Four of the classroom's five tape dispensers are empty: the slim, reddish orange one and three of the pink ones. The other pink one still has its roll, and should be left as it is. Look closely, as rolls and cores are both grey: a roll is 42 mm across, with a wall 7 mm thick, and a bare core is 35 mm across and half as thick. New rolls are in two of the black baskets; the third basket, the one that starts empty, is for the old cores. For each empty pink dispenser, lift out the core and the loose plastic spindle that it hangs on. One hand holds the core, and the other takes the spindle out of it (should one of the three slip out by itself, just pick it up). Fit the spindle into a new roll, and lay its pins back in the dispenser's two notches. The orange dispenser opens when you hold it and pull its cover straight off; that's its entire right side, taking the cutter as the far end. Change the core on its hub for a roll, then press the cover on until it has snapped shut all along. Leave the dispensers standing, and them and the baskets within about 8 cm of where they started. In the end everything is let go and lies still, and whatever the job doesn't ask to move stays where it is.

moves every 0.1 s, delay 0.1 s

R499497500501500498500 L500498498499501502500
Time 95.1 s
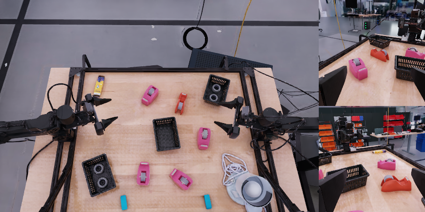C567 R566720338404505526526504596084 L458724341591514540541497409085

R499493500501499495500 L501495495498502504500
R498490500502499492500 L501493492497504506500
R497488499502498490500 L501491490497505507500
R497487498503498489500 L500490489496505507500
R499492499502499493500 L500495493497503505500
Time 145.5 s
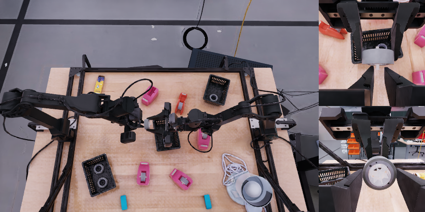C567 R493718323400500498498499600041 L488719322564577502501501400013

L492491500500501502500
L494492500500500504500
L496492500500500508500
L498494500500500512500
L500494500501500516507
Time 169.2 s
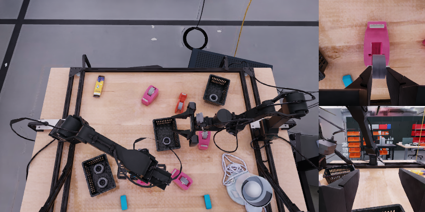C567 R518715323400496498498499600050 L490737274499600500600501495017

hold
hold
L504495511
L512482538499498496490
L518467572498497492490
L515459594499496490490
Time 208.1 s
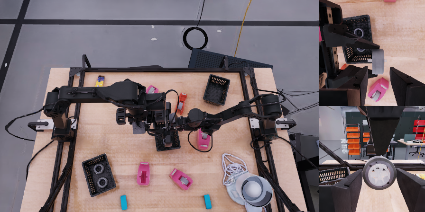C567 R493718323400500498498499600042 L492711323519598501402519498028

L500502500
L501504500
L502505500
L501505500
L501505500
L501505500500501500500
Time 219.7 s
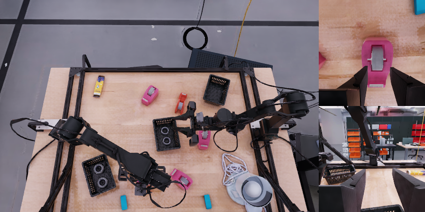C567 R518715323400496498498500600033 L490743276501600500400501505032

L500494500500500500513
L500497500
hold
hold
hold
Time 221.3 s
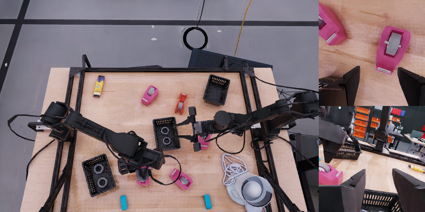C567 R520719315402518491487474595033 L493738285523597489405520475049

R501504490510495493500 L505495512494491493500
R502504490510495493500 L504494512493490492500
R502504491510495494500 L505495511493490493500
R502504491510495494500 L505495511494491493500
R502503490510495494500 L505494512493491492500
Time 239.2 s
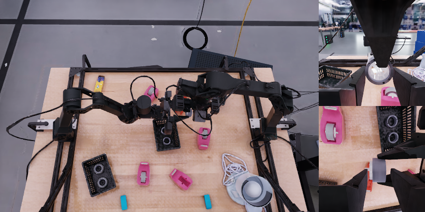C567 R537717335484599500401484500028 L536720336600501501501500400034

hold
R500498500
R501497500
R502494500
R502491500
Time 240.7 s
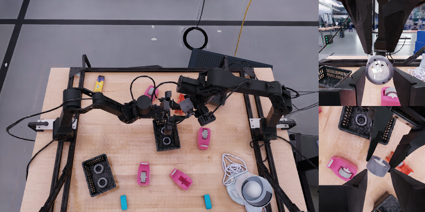C567 R537713336483599499463494593028 L536720336600501501501500400034

R502500500493533502500
R505501500498511504500
R508502500501499509500
R510502499500499513500
R510503499500500516496
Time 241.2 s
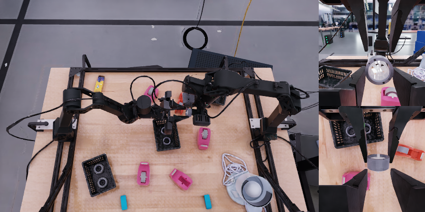C567 R539714336474597500500500600028 L536720336600501501501500400034

R509503500501500515500
R506502500501500511500
R504502500500500511495
R503503499500500512495
R503504499501500512500
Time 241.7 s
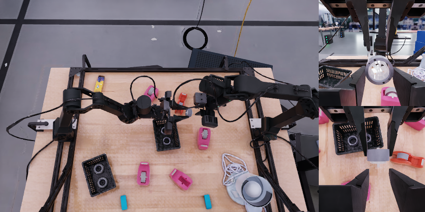C567 R543715336453588500501500600023 L536720336600501501501500400034

R502504500501500511495
R501505500500499512500
R500503500500500509500
R500502500500500505500
R499500500500500504500
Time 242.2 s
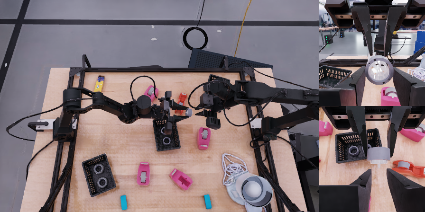C567 R543716336438578500500500600017 L536720336600501501501500400034

hold
hold
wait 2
R499502500
R497504500
R495506501
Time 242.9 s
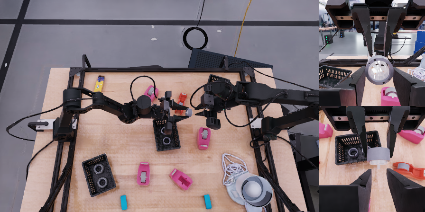C567 R543717336435576500500500600017 L536720336600501501501500400034

R493509501
R494508501
R495506500
R496505500
R497504500
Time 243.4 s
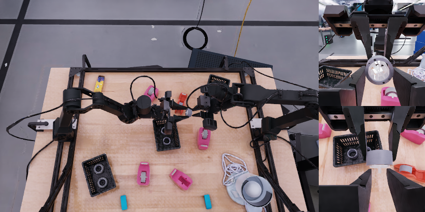C567 R540720336435576500500500600017 L536720336600501501501500400034

R498503500
R499502501
hold
hold
R500501500501499500483
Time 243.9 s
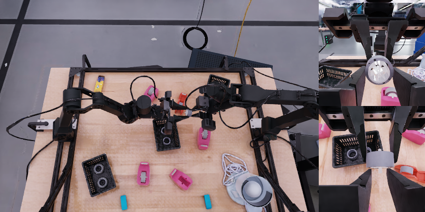C567 R539721336435576500500500600017 L536720336600501501501500400034

R500501500501499500483
R500500500500500500493
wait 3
R502500500
R504500500
R509501500
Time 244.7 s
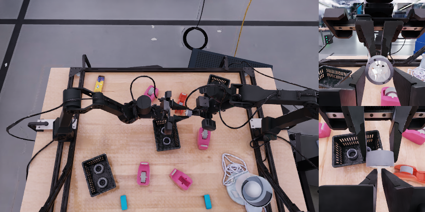C567 R540721336436576500500500600003 L536720336600501501501500400034

R513502499
R516503500
R517503500
R511502500
R510502500
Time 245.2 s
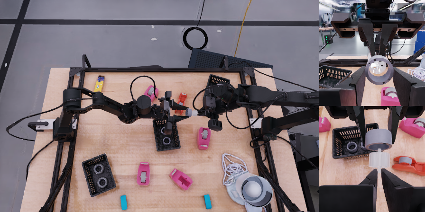C567 R547722336436577500500500600003 L536720336600501501501500400034

R510501500
R511501499
R506502499
R505501500
R505501500
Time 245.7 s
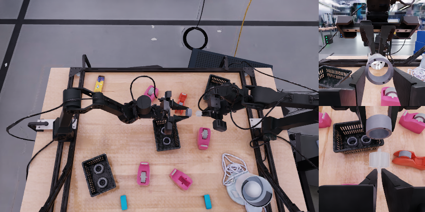C567 R551723336436577500500500600003 L536720336600501501501500400034

R506501500
R505501499
R505500500
R504500500
R504501500
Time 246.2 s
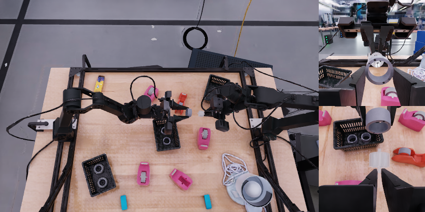C567 R553723336435576500500500600003 L536720336600501501501500400034

R502500500
hold
hold
hold
L498501499500500502490
L497504499499500505490
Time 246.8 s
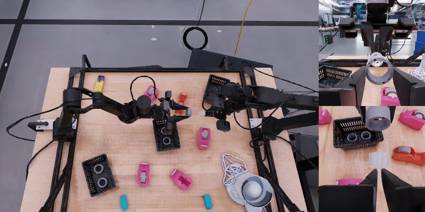C567 R554723336436576500500500600003 L536720336600501501501500400034

L493507498498499511490
L491509497497499515490
L489511497497499517490
L489511497497499518490
L493506497498499512490
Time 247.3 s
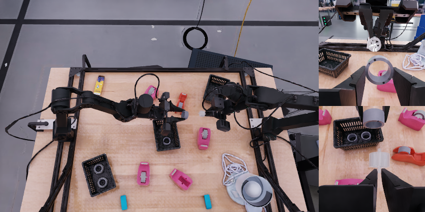C567 R554723336435576500500500600003 L532723334597523501502497400034

L493506498498499511490
L491508497498499514490
L493507498498499512490
L492508498498499512490
L490508497498499515490
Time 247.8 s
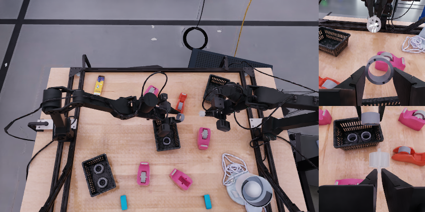C567 R554723336435576500500500600003 L528727333590544502505494400034

L493506498499499511490
L493507497499499511490
L491509497499499515490
L492506498499499512490
L492508497499499512490
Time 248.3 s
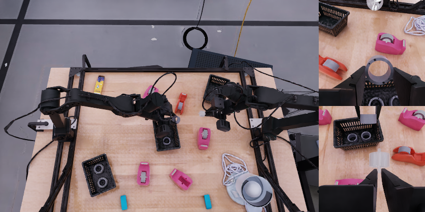C567 R554723336435576500500500600003 L523731332577564502508493401034

L491509498499499514490
L492507497499499512490
L492507498500499512490
L492508498500499513490
L492506498500499512490
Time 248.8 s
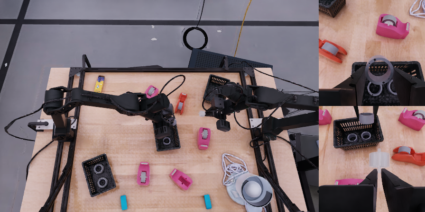C567 R554723336435576500500500600003 L519734330562579502511494401034

L492507497500499511490
L492507497500499511490
L493507498500499510490
L494506498500500509490
L495504499500500508490
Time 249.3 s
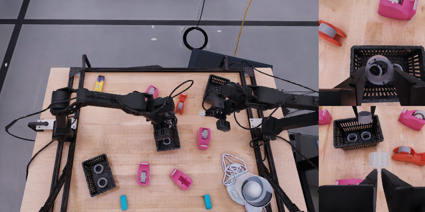C567 R554723336435576500500500600003 L514737329546589503514496401034

L495504499500500508490
L496504499501500507490
L496504499501500506490
L496504498500499506490
L496504498500499506490
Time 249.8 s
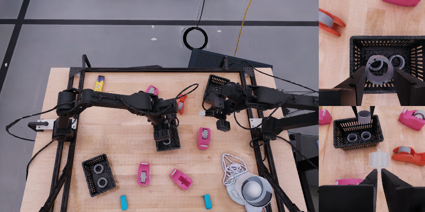C567 R554723336435576500500500600003 L512738329534594503514498401034

L497502500500500504490
L497502500500500503490
L497503499500500504490
L496504499500500506490
L496504499500500506490
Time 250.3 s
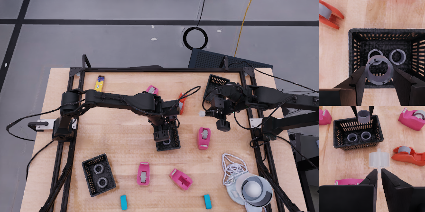C567 R554723336435576500500500600003 L510740328527596503515499401034

L497503499501500506490
L497502499501500504490
L497502499500500504490
L498502499500499504490
L499502499
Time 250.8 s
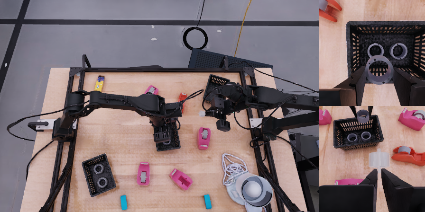C567 R554723336435576500500500600003 L509741327518598504515501401034

hold
hold
hold
L500504500
L500509501
L500513500
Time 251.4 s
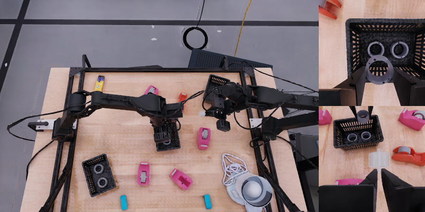C567 R554723336435576500500500600003 L508742327517599504515501401034

L500515500
L500515500
L500513500
L500512500
L501513500
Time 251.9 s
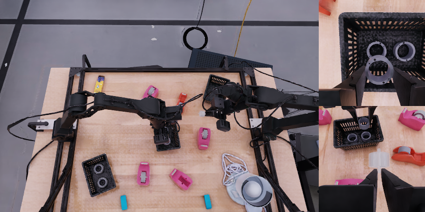C567 R554723336435576500500500600003 L508748327517599504515501401034

L500511500
L500510500
L500510500
L500508500
L500505500
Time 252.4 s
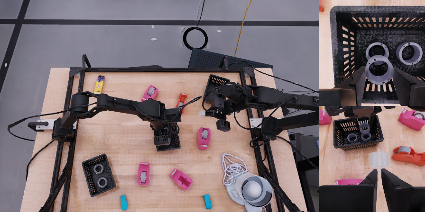C567 R554723336435576500500500600003 L508754327517599504515501401034

L500502500500501499514
L500501500500501499508
L500500500500500500506
hold
hold
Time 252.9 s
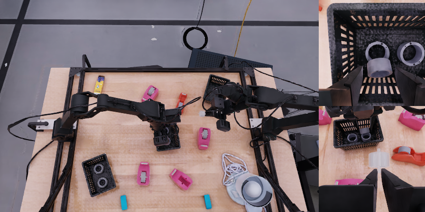C567 R554723336435576500500500600003 L508755327517598504515501401042

hold
L500494500
L500488500
L499486500
L499485500
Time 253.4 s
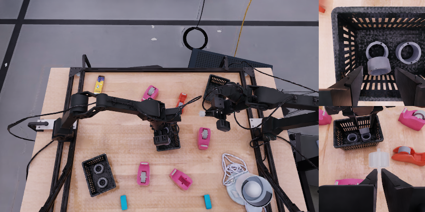C567 R554723336435576500500500600003 L508752327517598504515501401042

L500485500
L500485500
L500487500
L499489500500500500506
L499488500500500500506
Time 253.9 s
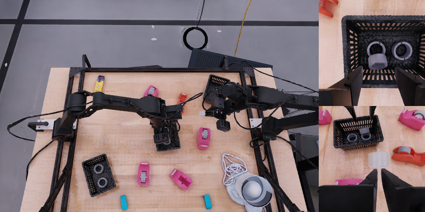C567 R554723336435576500500500600003 L508745327517598504515501401042

L500492499
L500497500
hold
hold
L497500493500503500500
L491498475500510500500
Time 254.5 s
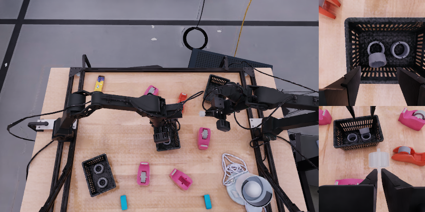C567 R554723336435576500500500600003 L508742327517598504515501401047

L480497451500519500500
L466496432501528501500
L452496422501535501500
L438499421500540501500
L427501426500542500500
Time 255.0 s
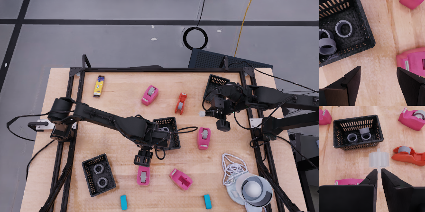C567 R554723336435576500500500600003 L493740299516599497472502404047

L420503437500543500500
L419505450501541500500
L423508465501538500500
L434508478500532500500
L450507488500524500500
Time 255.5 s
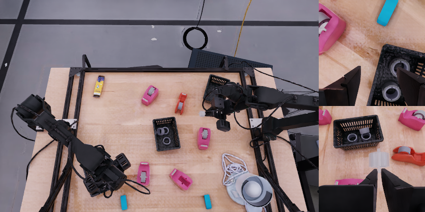C567 R554723336435576500500500600003 L456742272510599487416502445047

L470505494500515500500
L488503498500506500500
L497501500
hold
hold
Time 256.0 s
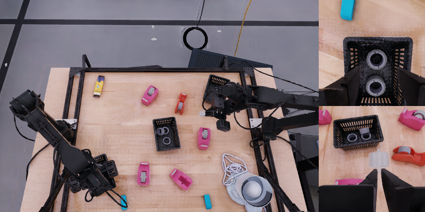C567 R554723336435576500500500600003 L445743270508599485408501461047

hold
L500506500
L500512500
L500510500
L500509501
L500512500
L500515500
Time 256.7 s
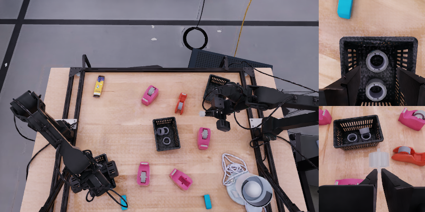C567 R554723336435576500500500600003 L445748270508599485408502461047

L500515500
L500515500
L499515500
L500515500
L500509500
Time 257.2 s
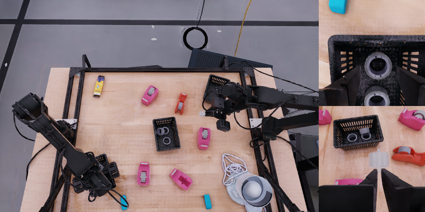C567 R554723336435576500500500600003 L445755270508599485408502461047

L500509500
L500511500
L500510500
L500506500
L500503500
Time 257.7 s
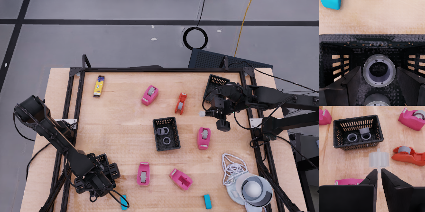C567 R554723336435576500500500600003 L445760270508599485408502461047

hold
L499501501499500500460
L500499500499500500460
L500500500500500500460
L500500500500500500460
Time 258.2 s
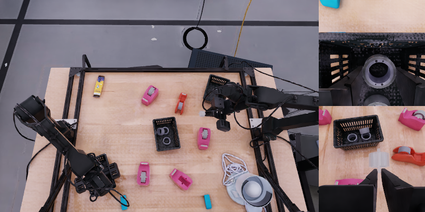C567 R554723336435576500500500600003 L445760270508599485408501461041

L500500500500500500460
L500495500
L500490500
L500486500
L500485500
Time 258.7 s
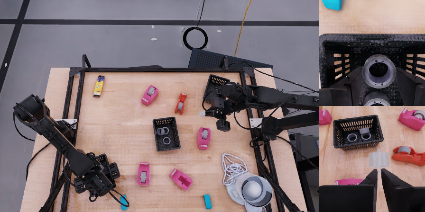C567 R554723336435576500500500600003 L445758270508599485408501461041

L500485500
L500484500
L500486500
L500486500
L500485500
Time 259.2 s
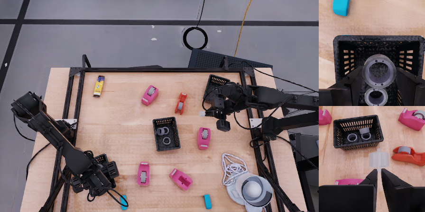C567 R554723336435576500500500600003 L445751270508599485408501461041

L500484500
L500484500
L500487500
L500488500
L500489501
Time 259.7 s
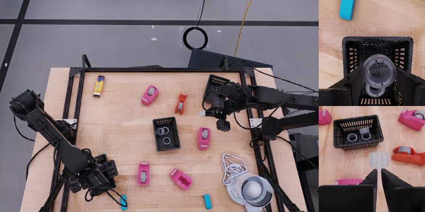C567 R554723336435576500500500600003 L445744270508599485408501461041

L500493500
L500498500
hold
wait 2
L502500499500499499490
L506501498499498499490
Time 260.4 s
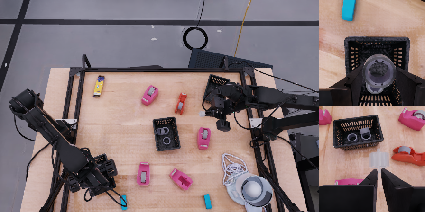C567 R554723336435576500500500600003 L445741270508599485408501461041

L514501496497496497490
L522501495494494496490
L529502493493492495490
L535502493492490494490
L541502494491489492490
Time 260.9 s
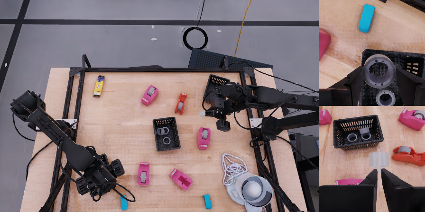C567 R554723336435576500500500600003 L455743268516596478412504452041

L547500495489488490490
L552499498489487490490
L555498503488486489490
L559495508488485488490
L561493513488484487490
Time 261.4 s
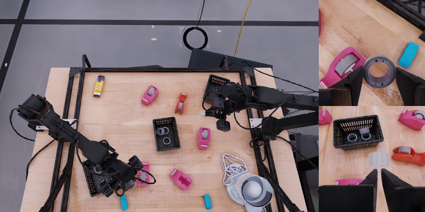C567 R554723336435576500500500600003 L480743267539586468426508433041

L562490518487484485490
L561488525487484484490
L559487531488484484490
L555486537489484484490
L552483542489485483490
